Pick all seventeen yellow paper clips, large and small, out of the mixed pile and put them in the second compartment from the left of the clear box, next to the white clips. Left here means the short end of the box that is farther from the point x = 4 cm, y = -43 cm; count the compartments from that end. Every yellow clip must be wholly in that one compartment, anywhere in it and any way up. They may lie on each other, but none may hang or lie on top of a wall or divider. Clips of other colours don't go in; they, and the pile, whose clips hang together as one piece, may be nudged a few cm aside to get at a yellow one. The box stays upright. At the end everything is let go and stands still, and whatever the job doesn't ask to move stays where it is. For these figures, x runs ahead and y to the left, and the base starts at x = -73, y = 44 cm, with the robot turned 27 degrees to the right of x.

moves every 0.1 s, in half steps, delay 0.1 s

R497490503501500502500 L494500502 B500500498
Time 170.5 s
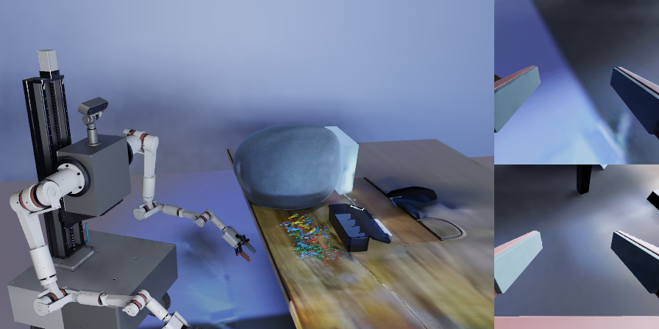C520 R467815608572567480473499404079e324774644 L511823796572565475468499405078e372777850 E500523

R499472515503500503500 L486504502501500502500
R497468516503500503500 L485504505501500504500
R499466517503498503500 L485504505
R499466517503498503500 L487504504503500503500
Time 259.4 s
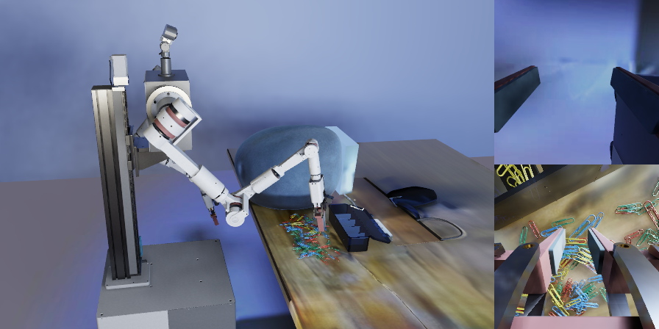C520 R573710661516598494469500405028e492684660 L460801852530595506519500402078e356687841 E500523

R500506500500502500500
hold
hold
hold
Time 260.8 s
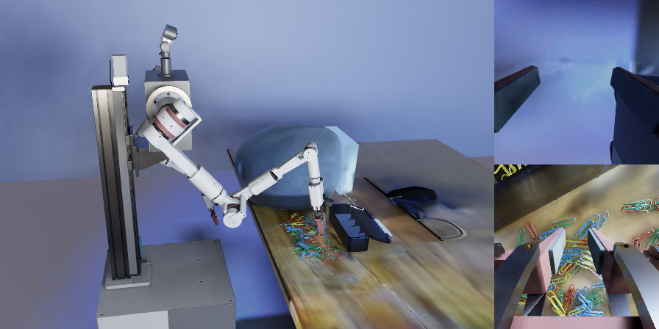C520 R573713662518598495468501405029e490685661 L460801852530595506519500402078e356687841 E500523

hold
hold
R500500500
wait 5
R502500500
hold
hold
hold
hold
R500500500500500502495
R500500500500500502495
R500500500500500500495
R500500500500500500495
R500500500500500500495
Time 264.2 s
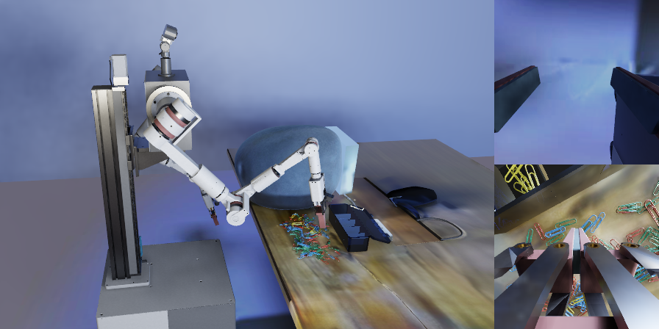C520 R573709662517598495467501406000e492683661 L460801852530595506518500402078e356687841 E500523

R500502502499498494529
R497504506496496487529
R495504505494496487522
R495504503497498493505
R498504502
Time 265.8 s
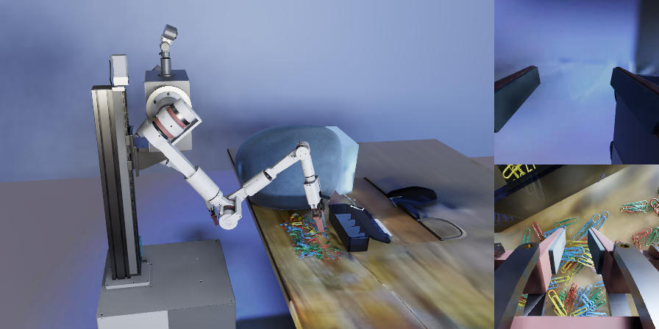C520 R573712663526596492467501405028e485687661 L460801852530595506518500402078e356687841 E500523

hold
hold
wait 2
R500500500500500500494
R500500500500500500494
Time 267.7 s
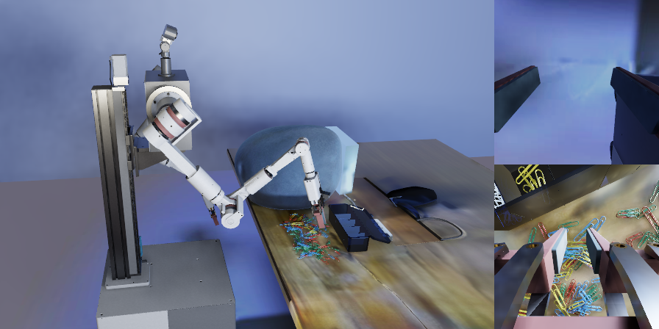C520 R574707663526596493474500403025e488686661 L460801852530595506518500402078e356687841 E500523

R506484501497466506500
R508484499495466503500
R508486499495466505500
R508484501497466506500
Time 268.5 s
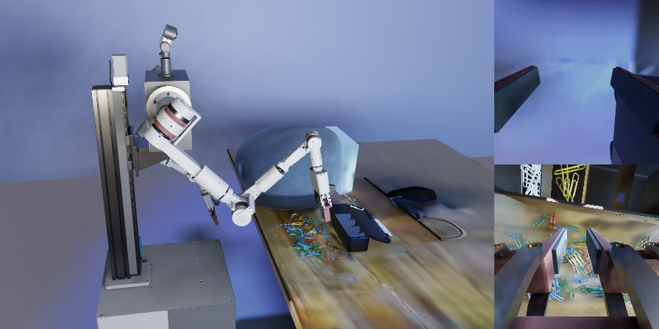C520 R576701664520598500525495403025e498681652 L460801852530595506518500402078e356687841 E500523

R508486501497466506500
R506484499495466505500
R508484499495466505500
R508484501495466505500
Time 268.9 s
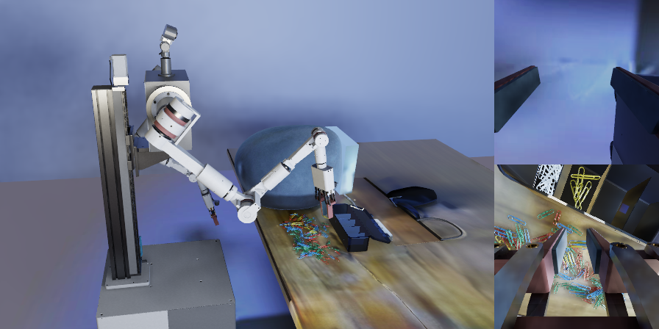C520 R578698664516599502553494416025e503677647 L460801852530595506518500402078e356687841 E500523

R508484501495466503500
R510486502497466506500
R510486502497466506500
R512486502495466503500
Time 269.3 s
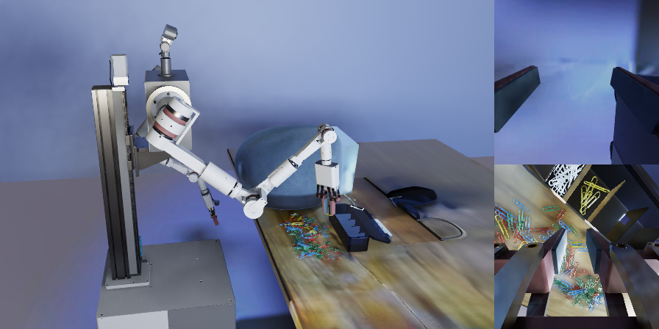C520 R580695665511599503574494433025e508672644 L460801852530595506518500402078e356687841 E500523

R511490504495466505500
R511490504497466506500
R513488504497466506500
R513490504495466505500
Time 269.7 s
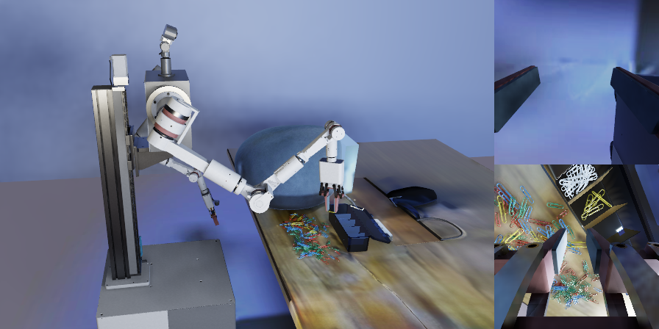C520 R582693666506600503590496456025e513667642 L460801852530595506518500402078e356687841 E500523

R513490504495466505500
R506494501498482502500
R502496498
hold
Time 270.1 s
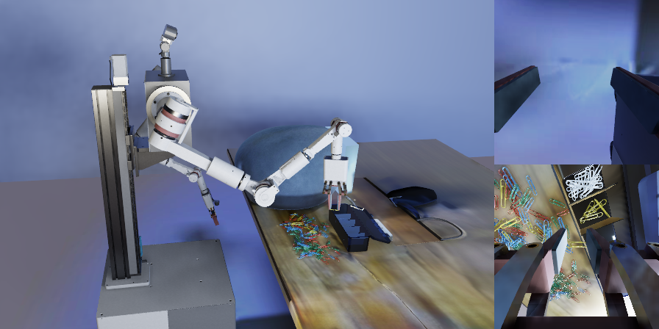C520 R584692667503600501597497474025e517663641 L460801852530595506518500402078e356687841 E500523

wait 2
R509502506500494502500
R520508512500490502500
R522508512498488502500
R522506512498488502500
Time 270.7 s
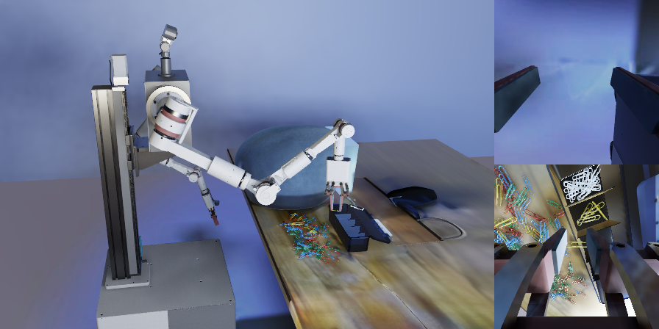C520 R587693667502600501598498478025e518661642 L460801852530595506518500402078e356687841 E500523

R522506512500488502500
R520506512500488502500
R515514509498492502500
R509522506e497502518
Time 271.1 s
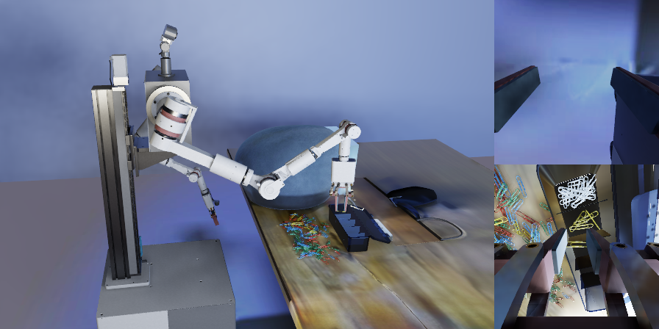C520 R591695670501600500599499486025e520658644 L460801852530595506518500402078e356687841 E500523

R506524503500496502500e495506517
R505526507
R507526505500496500500
R505526505
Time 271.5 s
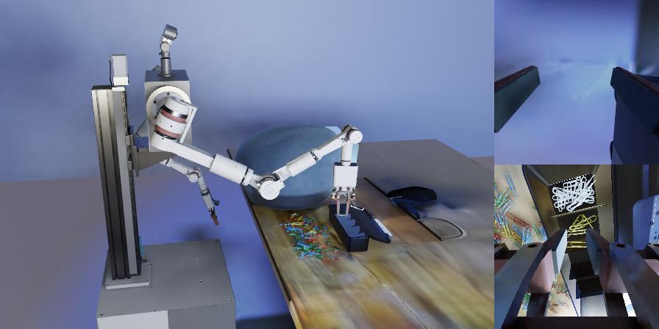C520 R593700671500600499599500489025e520659646 L460801852530595506518500402078e356687841 E500523

R504520503500496502500
R502520502
R502524502
R500526500
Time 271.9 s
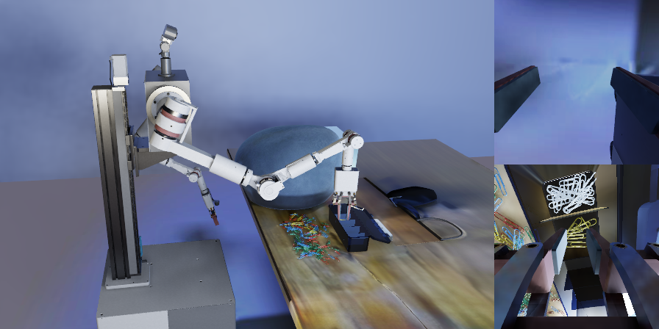C520 R594705671500600499600500492025e519660647 L460801852530595506518500402078e356687841 E500523

R498514500500500500514
R498502500500500500505e494504511
R500450500500500500495e510484514
R497402504500500500495
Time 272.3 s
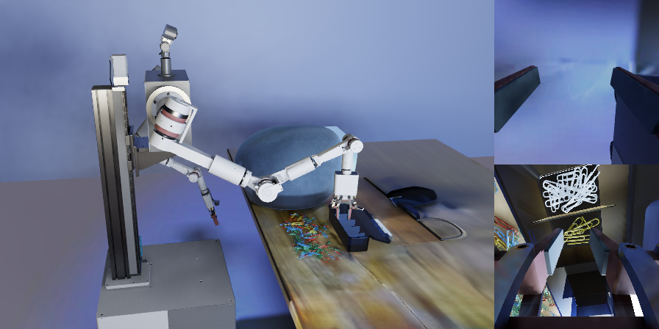C520 R594707671499600499600501492031e518661648 L460801852530595506518500402078e356687841 E500523

R492432501500498498495
R482480501498498498495
R474498499498498500495
R472496499498496500495
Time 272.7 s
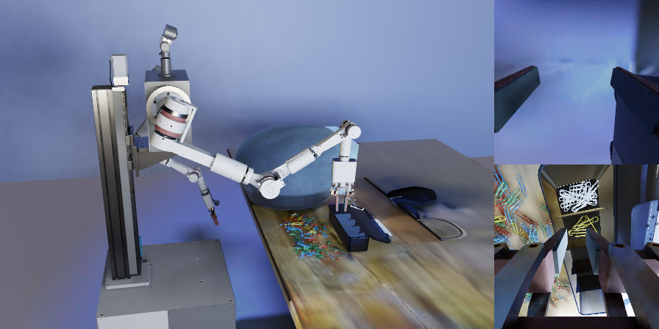C520 R592696672500600499600500493024e520658649 L460801852530595506518500402078e356687841 E500523

R474496497498496500495
R474498497498496500495
R474498499498496500495
R476496500498496500495e486516510
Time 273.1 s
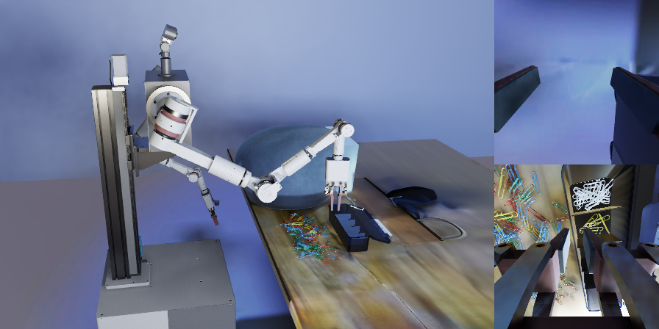C520 R585695671500600497600500496016e517662648 L460801852530595506518500402078e356687841 E500523

R474502497498496500495e484518509
R473506501498498500495
R474508499498498500495
R474508499498496500500
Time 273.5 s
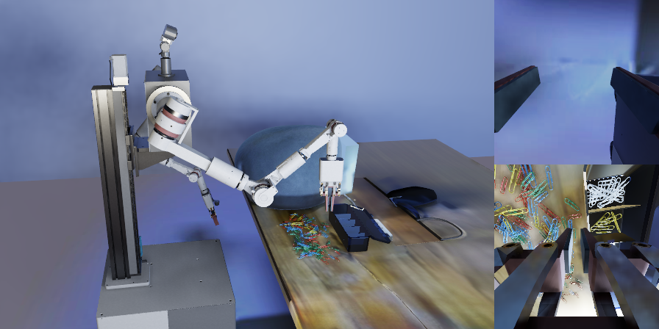C520 R579695671501600496600499498009e514666648 L460801852530595506518500402078e356687841 E500523

R474508499
R474508499498496500500
R474508499
R474508497498496500500
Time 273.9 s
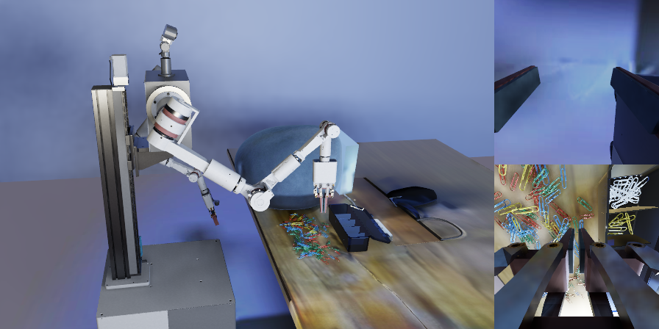C520 R574697671501600494600499501005e511669648 L460801852530595506518500402078e356687841 E500523

R484504499
R484506499498498500500
R478508498498496500500
R474512497
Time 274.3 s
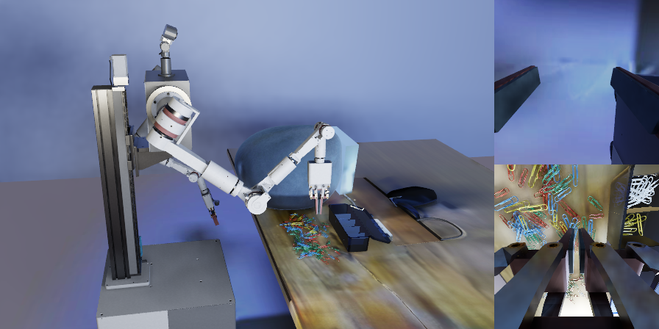C520 R569699671502600493600499503005e508673647 L460801852530595506518500402078e356687841 E500523

R474510499498496500500
R476510500
R476510498496496499500
R474510497
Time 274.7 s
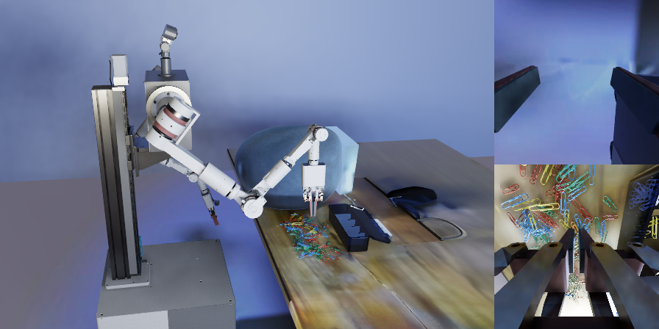C520 R565701670502600492600499506005e505676646 L460801852530595506518500402078e356687841 E500523

R476510500498496502500
R476510500498494502500
R476510498496494499500
R476508498
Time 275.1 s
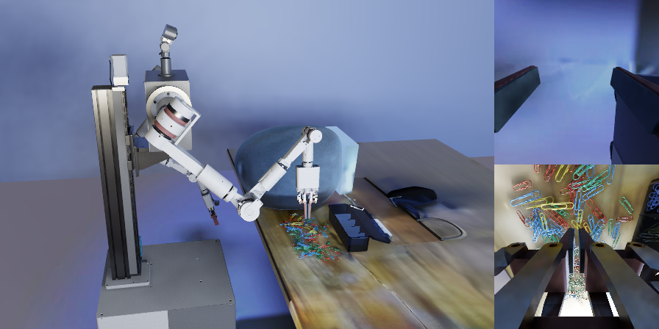C520 R559703670502599490600499509005e502679645 L460801852530595506518500402078e356687841 E500523

R478508498498496500500
R482508499498494500500
R484506499
R484506499496496499500
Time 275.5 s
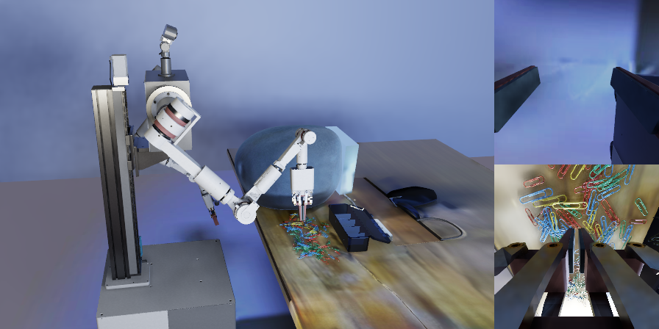C520 R554705670503599488599499513005e498682643 L460801852530595506518500402078e356687841 E500523

R486506499496494499500
R488504500496494499500
R488504500
R490504500498496500500
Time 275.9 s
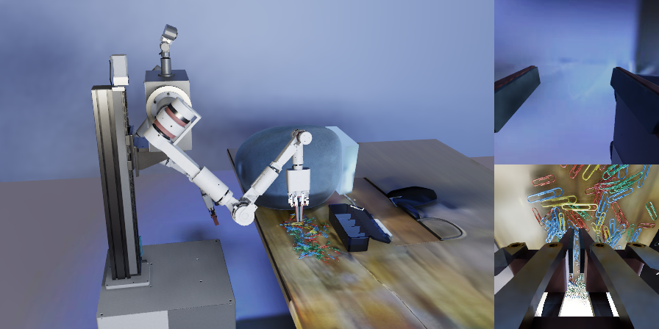C520 R551706670504599485599498516005e496683642 L460801852530595506518500402078e356687841 E500523

R492502501498494500500
R494500499
R494502499498498500500
R494504499496496499500
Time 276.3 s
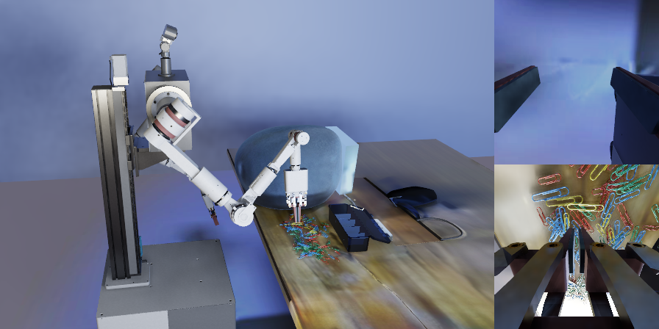C520 R550707669505599484598498519005e495684642 L460801852530595506518500402078e356687841 E500523

R494504501496494501500
R492504501496494501500
R494502499498494500500
R496502499
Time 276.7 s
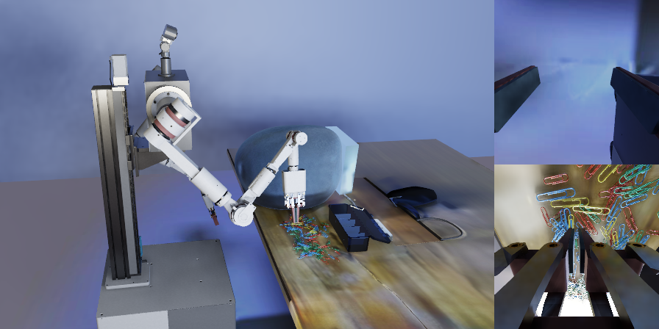C520 R549708670505598482597499523005e495684641 L460801852530595506518500402078e356687841 E500523

R498504500
R498506500500502500500
R498506500
R498508500500502500500
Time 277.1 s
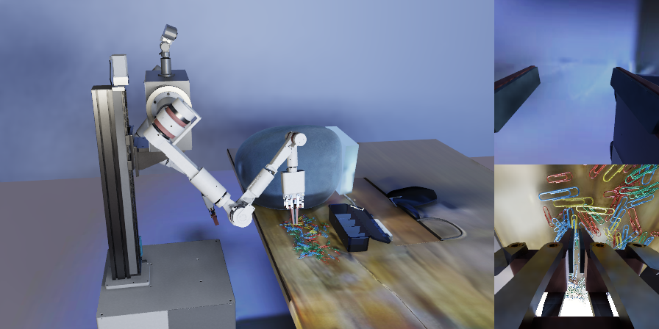C520 R548709669505598481597500524005e494685641 L460801852530595506518500402078e356687841 E500523

R498506500
hold
hold
hold
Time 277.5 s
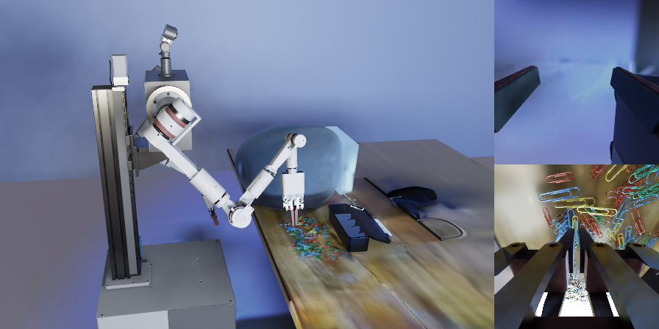C520 R547710669505598481597499523005e493685641 L460801852530595506518500402078e356687841 E500523

hold
R500502500500504500500
R498506500502506500500
R498508502
R498508502502504500500
R498508500502506500500
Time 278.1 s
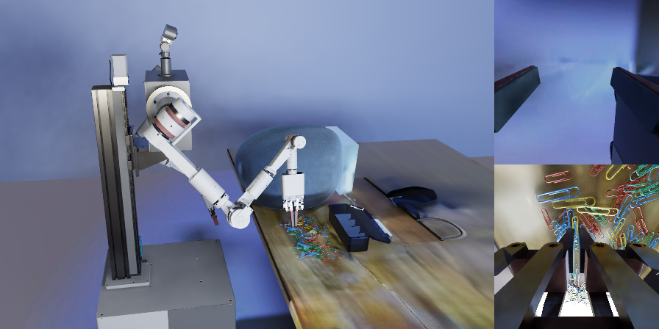C520 R547711669505598482598499521005e492686641 L460801852530595506518500402078e356687841 E500523

R498508500
hold
hold
hold
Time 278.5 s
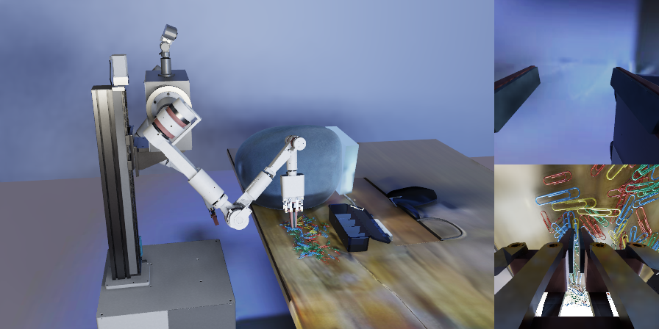C520 R547712669504598483598499519005e491687641 L460801852530595506518500402078e356687841 E500523

hold
R500500500500502500496
hold
hold
hold
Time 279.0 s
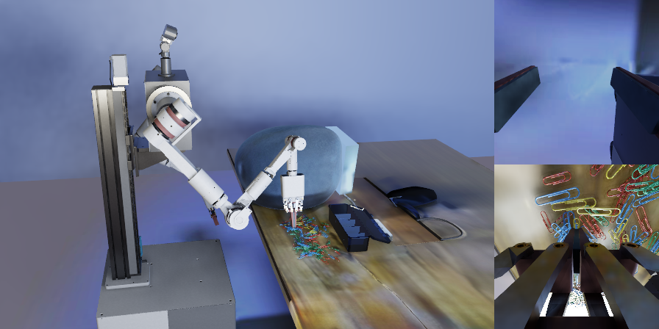C520 R547712669504598483598499518000e491687641 L460801852530595506518500402078e356687841 E500523

hold
R500478500
R500458500
R502472500
R502492500
hold
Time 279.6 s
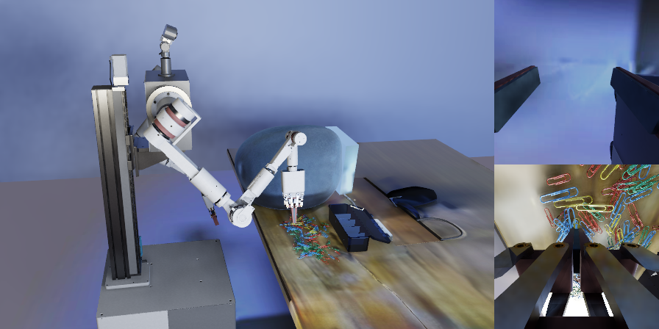C520 R547708669504598483598499517000e494685642 L460801852530595506518500402078e356687841 E500523

hold
R512498500502504500500
R524496500502508500500
R528496501502508498500
R528496503502508498500
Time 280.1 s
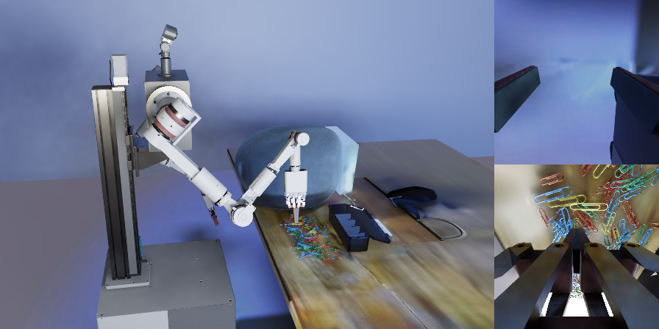C520 R549707669503599483599499515000e495684642 L460801852530595506518500402078e356687841 E500523

R526496501502508500500
R526496501502508500500
R524496502502506500500
R522492502502506500500
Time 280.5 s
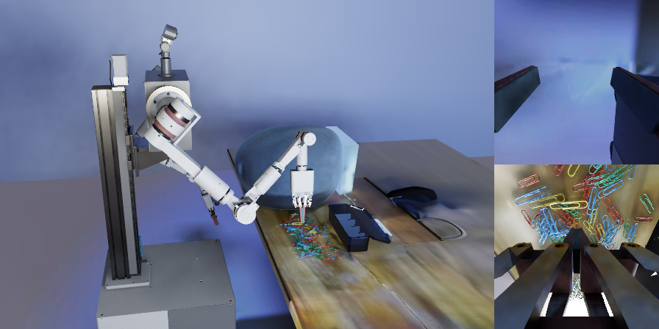C520 R555707669503599485600499509000e498682644 L460801852530595506518500402078e356687841 E500523

R524490500502508500500
R526490501504508499500
R526490501504508499500
R526492501502508500500
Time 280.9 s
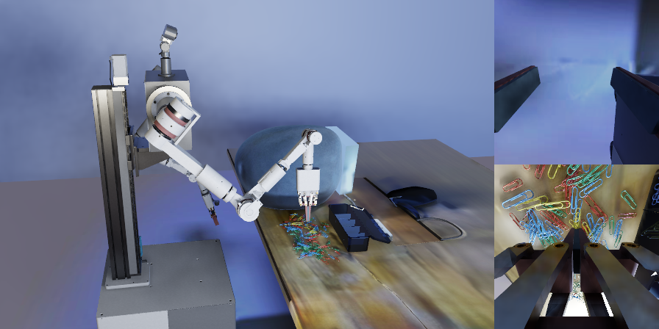C520 R561705670502599487600498503000e501679645 L460801852530595506518500402078e356687841 E500523

R528490501502508500500
R522492502502508500500
R542474502504516499500
R569456502506524499500
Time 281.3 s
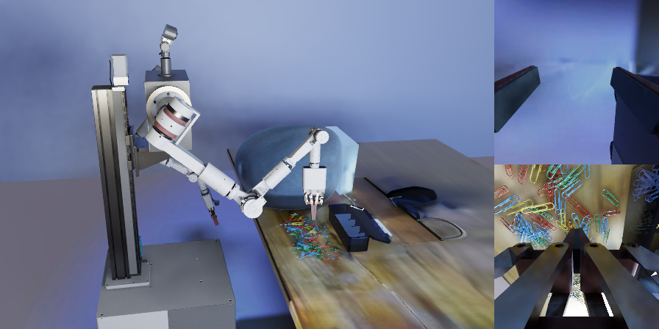C520 R565704670501599488600499497000e504676647 L460801852530595506518500402078e356687841 E500523

R579448502508526499500
R579448504508526499500
R544468502504514499500
R510488502
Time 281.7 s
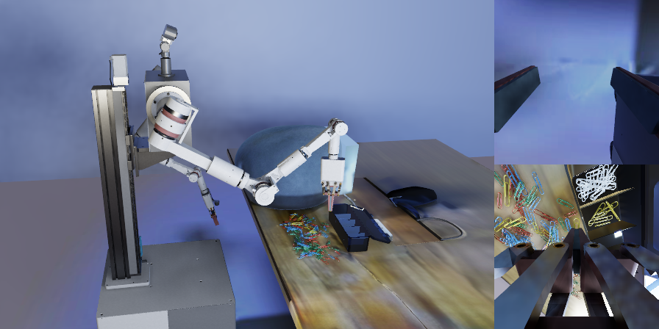C520 R582694670500600494597498477000e515664651 L460801852530595506518500402078e356687841 E500523

hold
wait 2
R512504500502508500500
R522508502504514501500
R524508502506514501500
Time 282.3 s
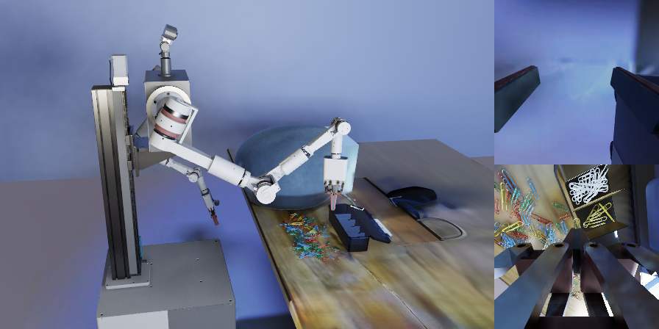C520 R584694670500600495596499473000e517662652 L460801852530595506518500402078e356687841 E500523

R526508503506514501500
R520506502504512501500
R512514500502508500500
R508524501
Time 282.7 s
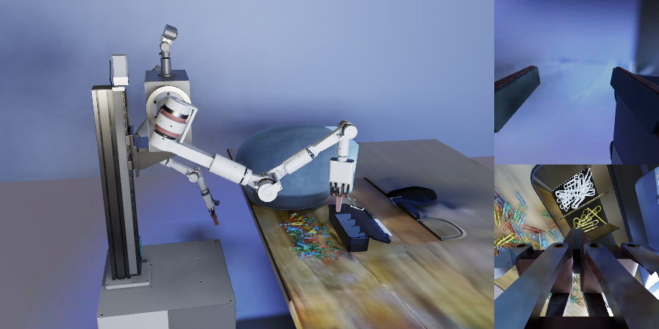C520 R589696671499600498593500464000e518660653 L460801852530595506518500402078e356687841 E500523

R504526501500504500500
R504526501
R504526501502504500500
R504526499
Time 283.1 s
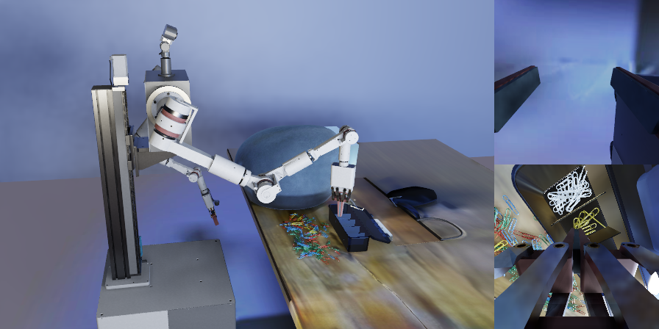C520 R591701671500600499592500461000e517662653 L460801852530595506518500402078e356687841 E500523

R504518499
R500518500
R500522500e490510510
R498526500e488510510
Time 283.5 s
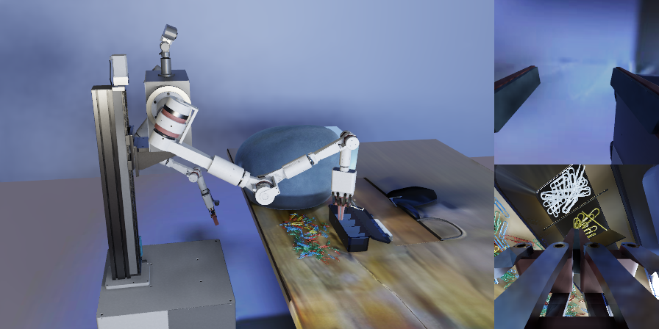C520 R592705671500600499592500460000e516663653 L460801852530595506518500402078e356687841 E500523

R498514502500500500514
R500500500500500500511
R500450500500500500509
R500404500
